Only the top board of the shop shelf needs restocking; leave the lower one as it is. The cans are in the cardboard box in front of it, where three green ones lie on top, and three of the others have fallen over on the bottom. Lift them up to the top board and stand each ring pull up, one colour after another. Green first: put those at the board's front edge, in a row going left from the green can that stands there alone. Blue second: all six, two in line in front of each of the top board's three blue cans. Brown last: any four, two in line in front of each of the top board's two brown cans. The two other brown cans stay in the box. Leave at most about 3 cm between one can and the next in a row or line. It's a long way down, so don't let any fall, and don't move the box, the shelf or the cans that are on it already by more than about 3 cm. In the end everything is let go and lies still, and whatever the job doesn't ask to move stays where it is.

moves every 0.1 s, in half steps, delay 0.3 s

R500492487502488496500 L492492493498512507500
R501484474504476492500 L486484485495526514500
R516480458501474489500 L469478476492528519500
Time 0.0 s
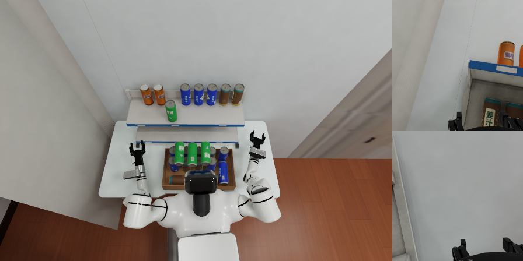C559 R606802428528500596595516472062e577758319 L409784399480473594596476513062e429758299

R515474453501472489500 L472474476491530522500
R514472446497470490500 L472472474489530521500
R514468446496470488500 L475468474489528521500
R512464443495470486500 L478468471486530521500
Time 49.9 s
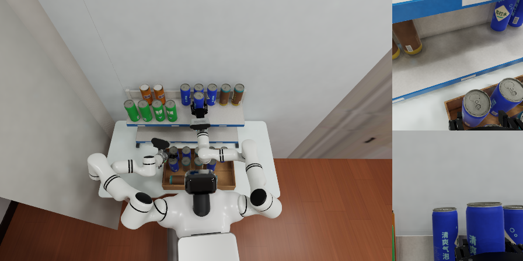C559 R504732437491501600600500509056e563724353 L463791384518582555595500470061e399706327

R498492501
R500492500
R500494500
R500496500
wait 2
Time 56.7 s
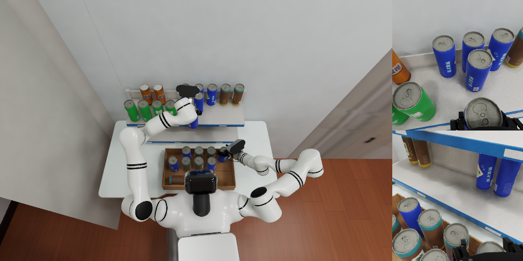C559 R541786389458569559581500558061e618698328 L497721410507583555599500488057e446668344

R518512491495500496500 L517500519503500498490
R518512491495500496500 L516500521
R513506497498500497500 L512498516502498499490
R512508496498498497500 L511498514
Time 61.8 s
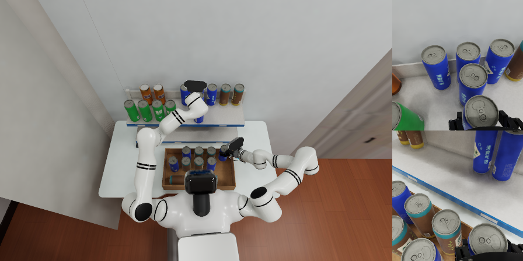C559 R545794391462577551581501558056e616698331 L504722420504582557600500492061e458671345

R503432500499506498490 L491534469503506500500
R499428506500506500490 L486548473503506500500
R493426508502506499490 L486550478504504502500
R489424511503506500490 L484552482504504502500
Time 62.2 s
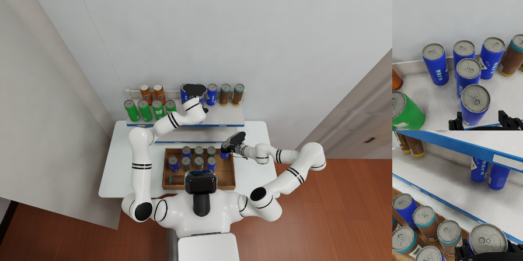C559 R545780390465579550583501556056e614684330 L504721412507581559599500489061e452669344

R484426512504506499490e491466485 L487552483503506500500
R481428515504506499490e493476488 L482554486
R483436511501506502490 L480554487501504502500
R484434515504508502490 L482554486
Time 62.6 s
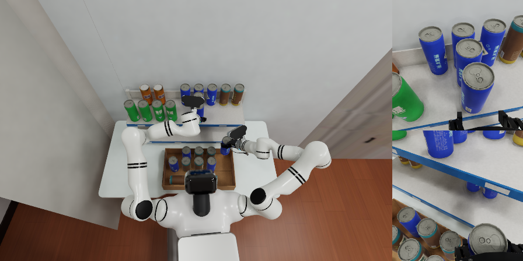C559 R544765392468579552585500552056e611672326 L502731407509579560599500485061e444673346

R477428520507506502490 L482554486503504500500
R475432517504506502490 L482554486502506499500
R478430517503506500490 L482554486
R477430515503504500490 L479552486502504499500
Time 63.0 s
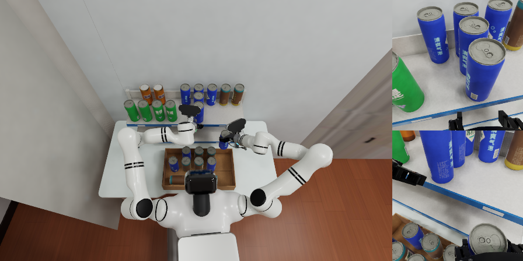C559 R540752394470578555588500548056e609667324 L498742404510579561598501483061e438678347

R477430515502504503490 L482552483
R479430516501504502490 L481554482499504498500
R482430519501506502490 L482554483499506498500
R478434524 L483554481499506498500
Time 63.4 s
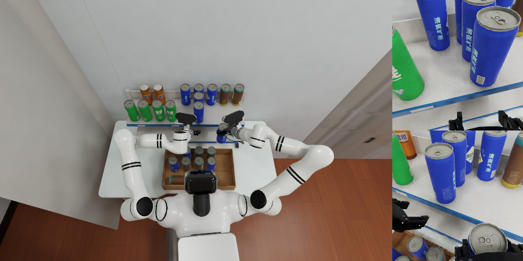C559 R536739397472577557590500544056e605663324 L495753401512578562598501479061e432683347

R478440530498504501490 L483552478499506496500
R477450543 L485554477499506496500
R476460551498502501490 L481554479
R479478559501504502490 L485552477500504500500
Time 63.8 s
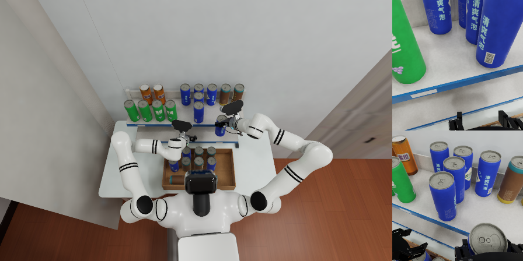C559 R533725401474577558591500541056e601661326 L491763398516578561597500476061e426689347

R480490563 L489552473
R482500565500502500490 L491552472499504498500
R483504566 L491552472500504500500
R479510559500502500490 L491548472500504500500e483556485
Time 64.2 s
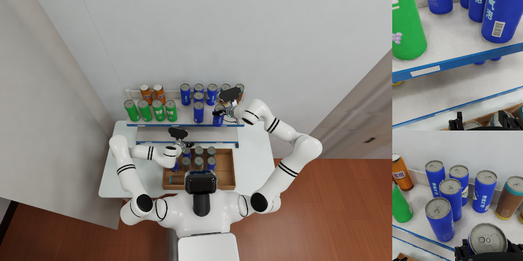C559 R530718413475577559592501538056e594661334 L487774394518577561596499473061e421697345

R481510550 L495540474e483552485
R481508537502502499490 L496534478
R489504521 L500520487500502500500
R486504518 L501514489
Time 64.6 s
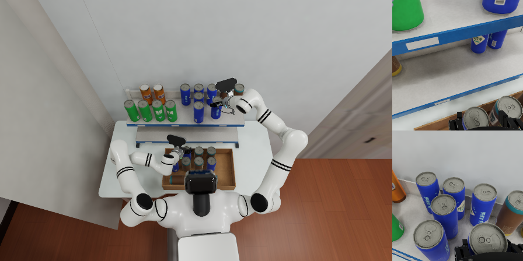C559 R528719425477577559593500536056e587665341 L484783389519577561596500471061e418706343

R489504521 L499514488
R487504520 L500516487
R488502517 L500512490
R489502516 L501512489
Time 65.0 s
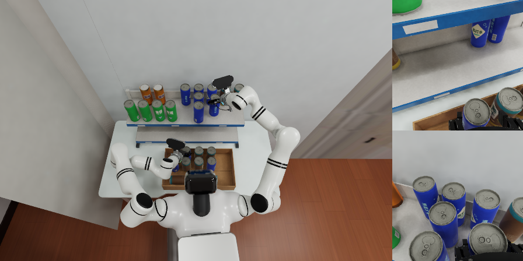C559 R526720430478577560594500535056e582667344 L483787386519577561595500470061e416710342

R491502515501502502490 L501512492500502500500
R491502515 L501512492
R491500515 L501510492
R495500509 L502506493e494516492
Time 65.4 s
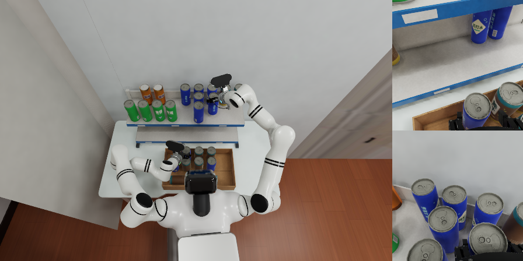C559 R524721433478577560594500535056e579668346 L482790385519577561595500470061e416713341

R496500505 L505502496e495512494
L503502498
hold
hold
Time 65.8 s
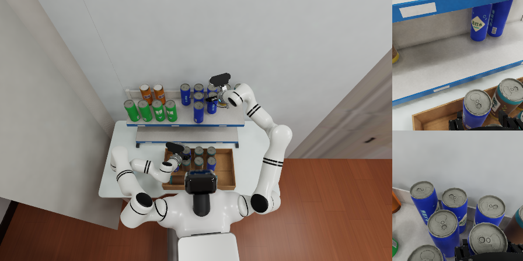C559 R523722435478577560594500534056e578669347 L482791384519577561595500469061e415715340

hold
hold
hold
hold
R499508508 L505518514
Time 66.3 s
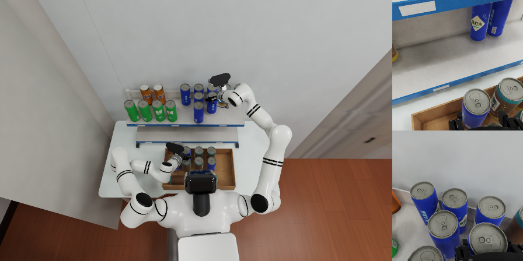C559 R523722436478577560594500534056e577669347 L482792383519577561595500469061e415716339

R499514516 L509532525
R501516514 L507530522
R502512506 L508524517e502522493
R501510502 L505524516e501524492
R501508502 L504522512
R500508500 L503516510
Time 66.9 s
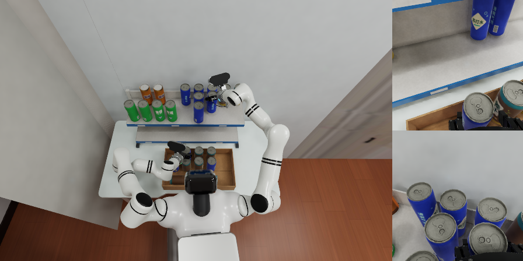C559 R523723438478577560594500534056e576670348 L484796388520577561595500469061e417718339

R500506500 L505514509
R500506500 L502514509
R500506500 L503512508
R500506500 L502512509
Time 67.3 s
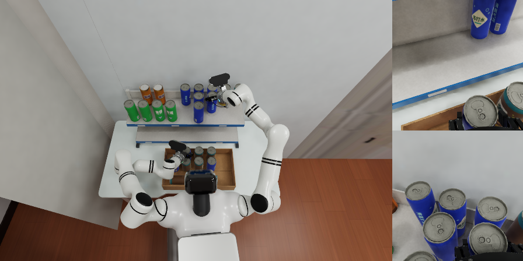C559 R523725439478577560594500534056e577671349 L485800391520577561595500469061e418721339

R500504500 L502512506
L500506503
hold
hold
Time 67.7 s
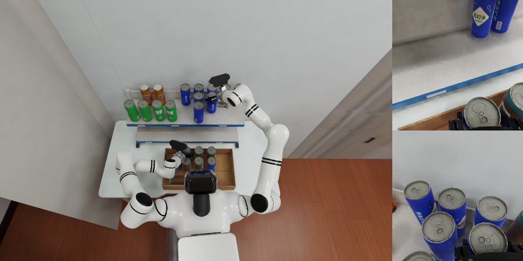C559 R523725439478577560594500534056e577671349 L486802392520577561595500469061e419722339

hold
R500502500500500500514 L498502501500500500460
R499502498500500500507 L498502501500500500460
R499500498500500500506 L498500501500500500460
R502502496 L498500501500500500460
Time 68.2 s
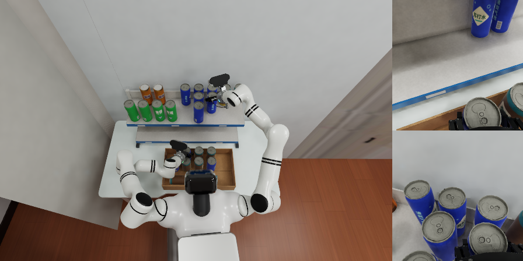C559 R523726439478577560594500534056e577671349 L486803392520577561595500469059e419723339

L498500501500500500460
hold
hold
R502494493 L499478498
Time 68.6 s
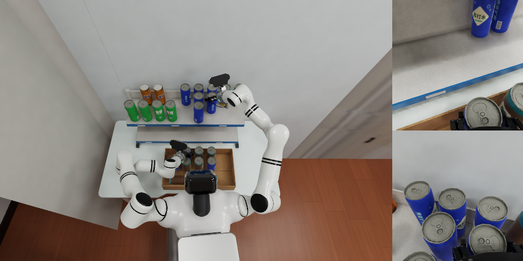C559 R523725439478576561594500534061e577671349 L486803393520577561595500469057e419722339

R505484486 L497454500
R509468475 L502432506
R511458469 L500426507
R516472465503496500500 L499426506e492466506
R518494461504490502500 L499424506506502501490e492468503
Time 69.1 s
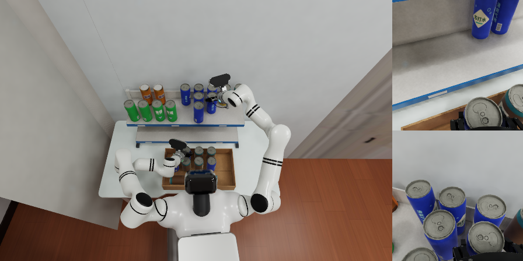C559 R524724436478577560594500534061e578670348 L485798392520578560595499470057e418719340

R522522460504488502500 L500430503
R524536462504490502500 L501428504
R521544461503490500500 L500424507
R518544464503490500500 L499424506506502501490
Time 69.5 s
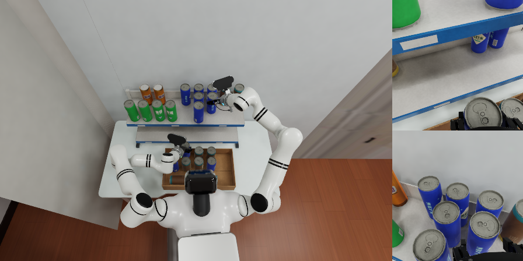C559 R525720428474576560592500540061e586667343 L485784392520577561595500469057e416711341

R513546465503488500500 L501424504506502501490e496466501
R512546463503488500500 L501424504506502501490e497468500
R509546463503490500500 L498430501
R506546462502490499500 L500428503504502502490
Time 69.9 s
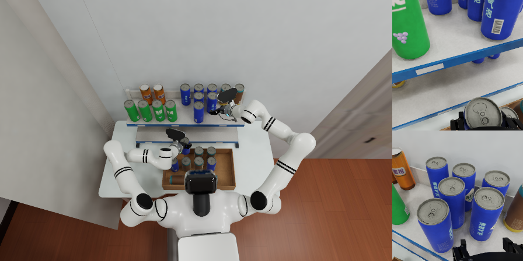C559 R528729420468574559588500548061e597668338 L484770393520576562595500469057e415701342

R506546462500488500500 L502424506506504501490
R505546464501488502500 L502426503
R506550462501490502500 L499426506
R505550461500488500500 L500424507504502499490
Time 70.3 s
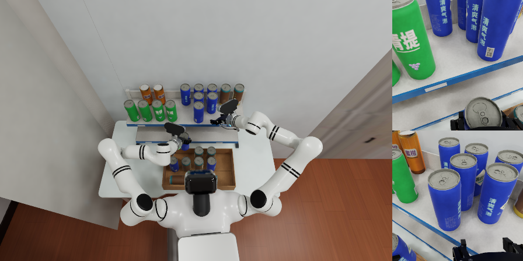C559 R528739411463573557583499556061e603670334 L484756392520576562595501468057e415693342

R506550462500488500500 L500424510502504499490e494468489
R508550464501490502500 L500426513e497472490
R508552464500488503500 L499432518499502498490
R508552464500488503500 L501430522499504498490
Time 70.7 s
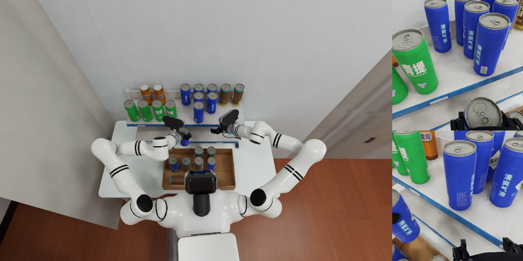C559 R529748403457572554578499563061e608672331 L485742393522575562594501466057e414685340

R509552463500490503500 L500432533500502500490
R507554460500488503500 L502434536498504501490
R508554461498490504500 L506438541
R510554460498490504500 L507442545499502498490
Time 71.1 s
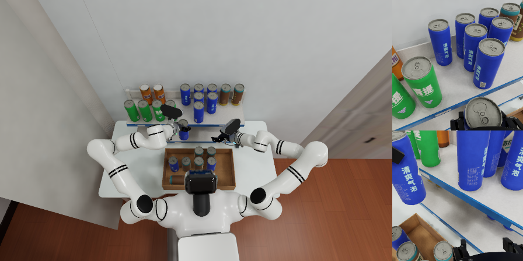C559 R530758396451571551572500569061e612677329 L484729397523577560593501463057e415679338

R508552458500490503500 L509452551500504500490
R507552457501492504500e530558477 L511460554502504499490
R504552456499492506500 L514470557500504497490
R507554454498494504500 L515478562
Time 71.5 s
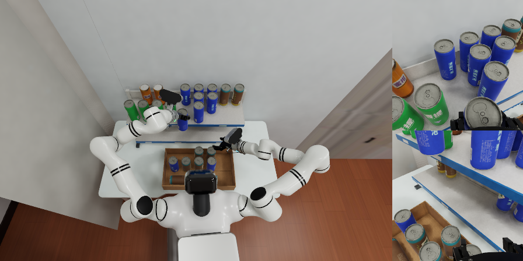C559 R531768389446570547566501575061e617684326 L484718406523578558592501461057e420675340

R507550457501494504500 L514492565502504499490
R505550454501494504500 L516504563
R503544458 L513516556502502496490
R502536463502498503500 L511518544
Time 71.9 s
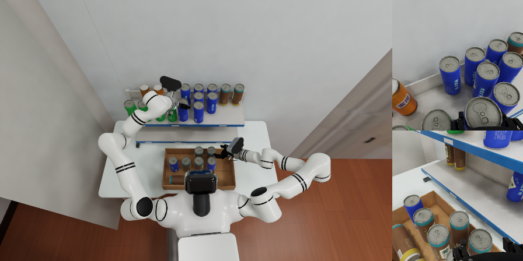C559 R533778381442568545562501579061e622695321 L484713418525578557591501459057e427674343

R501530469e511546461 L508518537
R501518482 L506510521
R499514486 L509506515
R499514486501500502500 L507508515
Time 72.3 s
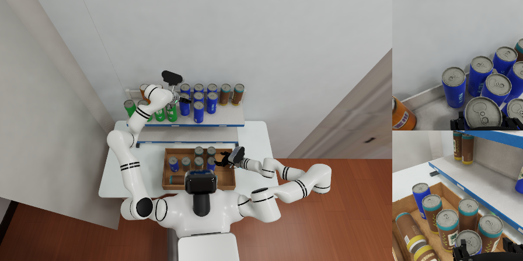C559 R534786373439566544559500581061e625705314 L485717429527577557591500458057e433677346

R499514483 L505510516
R499510486 L505508514
R497508490501498502500 L504506512
R498510491 L504506512
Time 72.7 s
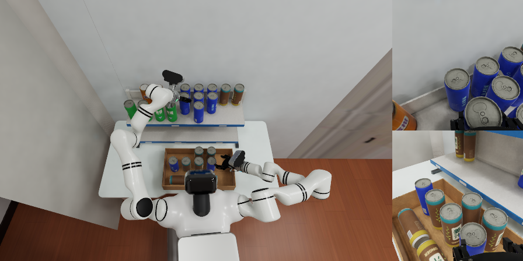C559 R534789370439566545559500581061e626709310 L485719432527577557591500458057e435678347

R500512490 L503506513
R500510490 L504504512
R501506494 L505500506
L507496502
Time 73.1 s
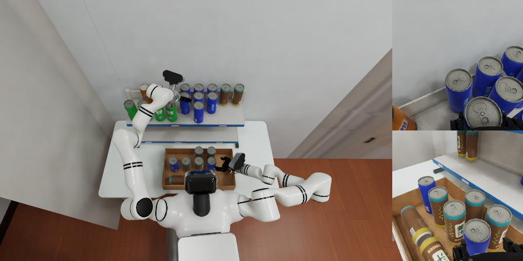C559 R534791368438565544559500581061e626711307 L485722435527577557591500458057e436680347

L507494502
L507494502
L507494502
L507494502
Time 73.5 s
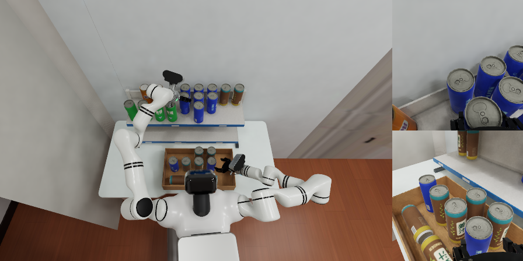C559 R534792367438565544559500581061e626712306 L485723435527578557591500458057e437680348

L504496502
hold
hold
hold
hold
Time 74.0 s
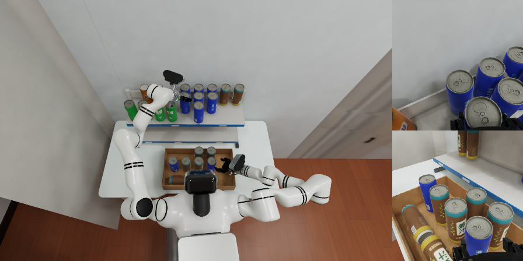C559 R534792367438565544559500581061e626713306 L486722436527577558591500458057e437680348

hold
R484516512501500502500 L500508510
R471528522 L501516517
R472520516 L503516513
R475516514 L504510505
R478518514 L501506502
R478516514 L498508501
R481512512 L498508501
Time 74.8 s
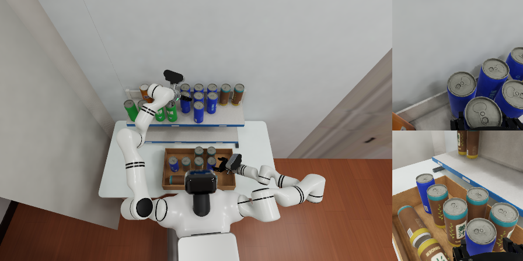C559 R530796370438564545559500581061e624720309 L486724438527577558591500458057e439681348

R487512510 L497508500
R488510507 L498506501
R488508507 L497506500
R489508506 L499506498
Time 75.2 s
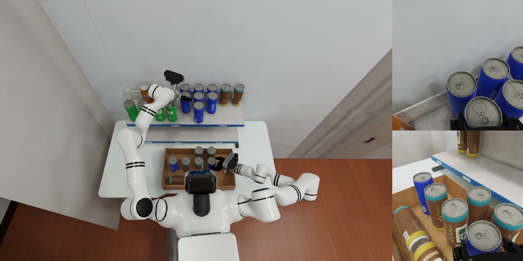C559 R526800373438564545559500581061e621724311 L486725439527577558591500457057e439682349

R490508507 L497506500
R492506506 L498504501
R495502504
hold
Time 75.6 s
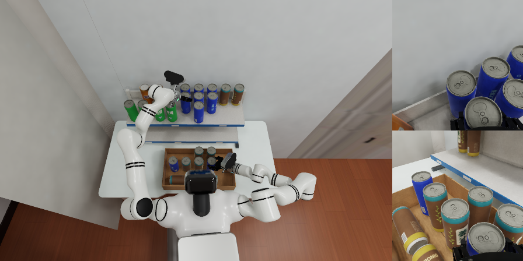C559 R524802374438564545559501581061e620727313 L486726439527577558591500457057e439682349

hold
hold
R500500500502500499460 L497502500500500500514
R500500500502500499460 L497500500500500500506
R500498500500500500460 L500500500500500500505
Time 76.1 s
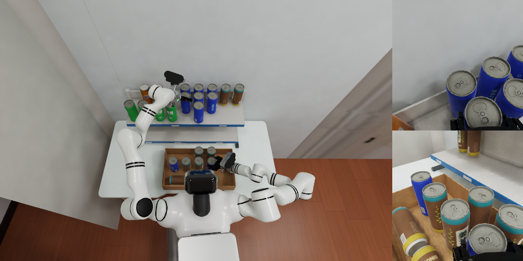C559 R524802374438564545559501581061e619728313 L486726439527577558590500457057e439682349

R500498500500500500460
R500498500500500500460
hold
hold
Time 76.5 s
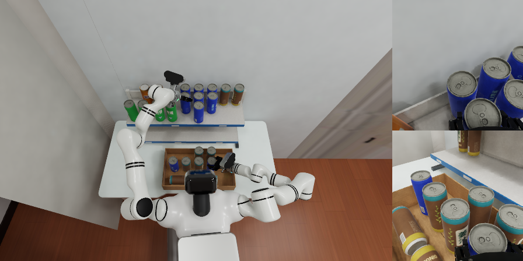C559 R524803374438564545559500581056e619728313 L486726439527577558591500457061e438682349

R500482500 L495490491
R500464500 L492480483
R497448500498498501490 L486460473
R499444496497496500490 L480452465
R502440499495496496490 L481446459504502499500
R500442500492498496490 L486448455506504498500
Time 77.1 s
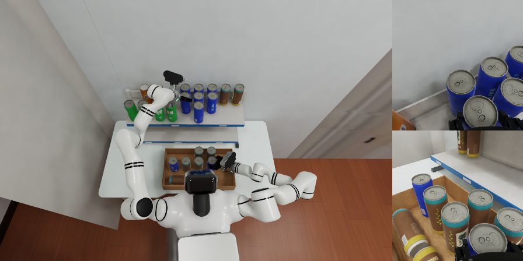C559 R524798374438565544559501581056e620724314 L485723436527577558590500457061e436681348

R498440504492498496490 L494464446508506497500
R496440505492498496490 L498478438509508495500
R495440509492498496490 L500500434509512495500
R493440510495500496490 L498516438509512495500
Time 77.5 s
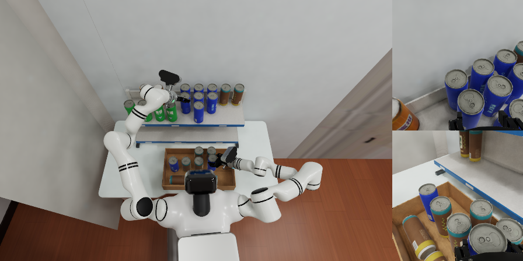C559 R524787373439569539558505581056e621711321 L484713427530575559589500455061e428678344

R492438519499500498490 L493538445506510495500
R492442519499502498490 L489550453505508496500
R491440527502504499490 L481560462503508498500e442532461
R489442529503504498490 L480562470505506496500e446534459
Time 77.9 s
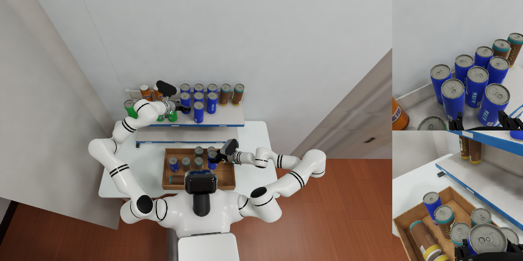C559 R523776373440573535558509581056e618693327 L486713414538569561585499448061e414681338

R490446530504506499490 L476566473504504495500
R490444533507508500490 L476568475502504496500
R492448532508508501490 L473568478502502496500
R490448530508506501490 L477568477502504496500
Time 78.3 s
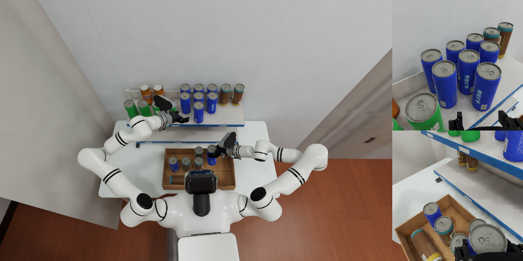C559 R522766377442574536561509579056e614682328 L484725406544566561582498443061e403688331

R490450530508508501490 L478568474502504496500
R490448533508510501490 L478566474502502496500
R492448532510508500490 L477566470502502496500
R493446533511508501490 L477564470502500493500
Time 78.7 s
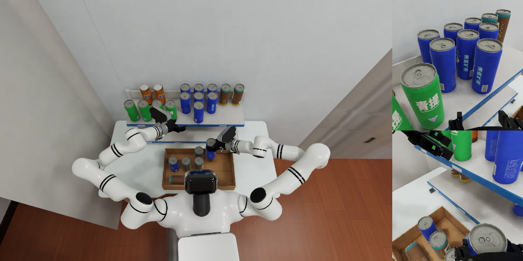C559 R520756383445572542566506575056e612677328 L479738401548563561580498440061e396697323

R493446533511510501490 L476564465502500493500
R496446534508512501490 L476564463502500496500
R496444531508510501490 L476562463502498496500
R498442530508512501490 L478558461504498495500
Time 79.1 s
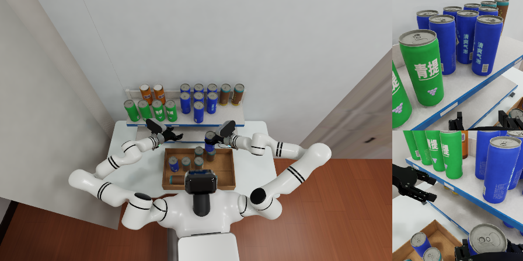C559 R519746389447569550571503570056e610674328 L474750396551559562579497439061e391707312

R499442528507514502490 L478556459502498493500
R499442528506514501490 L477554457502496493500e505546418
R502442529504514502490 L477552457502496496500e509544417
R504440528504514502490 L480552455502494496500
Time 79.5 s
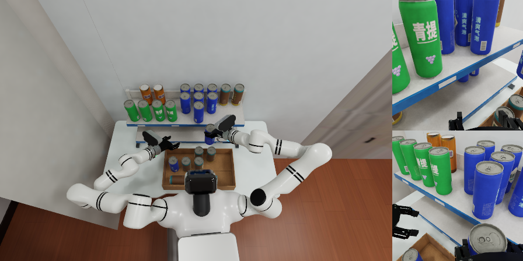C559 R519736394452566557577501564056e608670329 L470762389552556564579497439061e389716298

R507444532504518502490 L481552452502494496500
R508448537504522502490 L479550450502494496500
R506462544503522500490 L475546454503490498500
R504472548503520500490 L475546454503490498500
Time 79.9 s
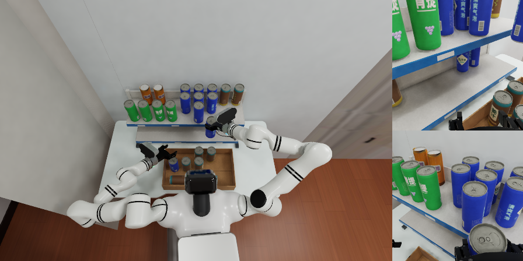C559 R520726400459565564584500554056e605667329 L465773380552554567580498440061e390723282

R501484547503518500490 L480544455502492499500
R498492544502514499490 L478536464502492499500
R497498535502512499490 L484526469502492499500
R496496521503506500490 L488514484e512502476
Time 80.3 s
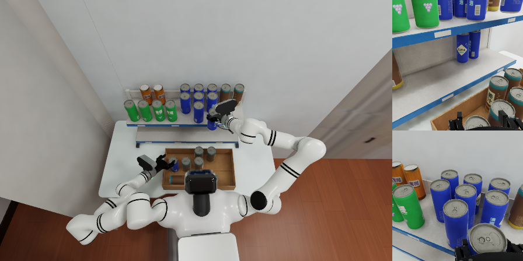C559 R523720409470564570592500540056e599665333 L462783370549551570583498444061e393724269

R495498516503504500490 L496512485
R500498520501506502490 L495514484502496499500
R499498518500506500490 L489516483
R498498517 L493512488
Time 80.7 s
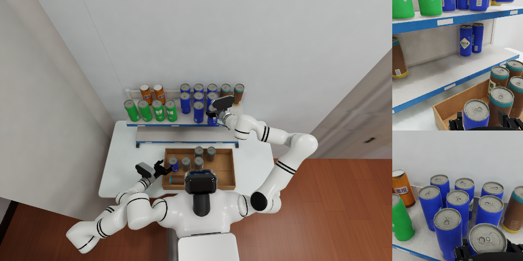C559 R523720414475564572595500533056e594666338 L459787365547550573585499447061e395723263

R497498515503504500490 L494508489501498502500
R498498514503504500490 L493510488e508502484
R498498514502504499490 L496510488500496500500
R499496516500504500490 L494508489
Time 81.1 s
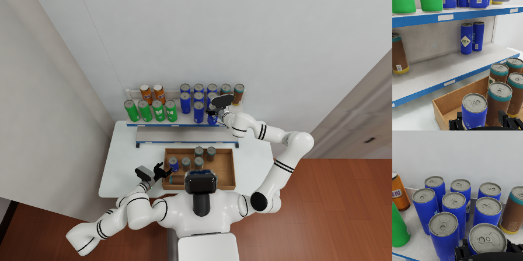C559 R523721417478565573596500529056e592666340 L458790362545550574586499448061e396722261

R497496510 L498504494
R498496504 L499502498
R500496503
R500496503
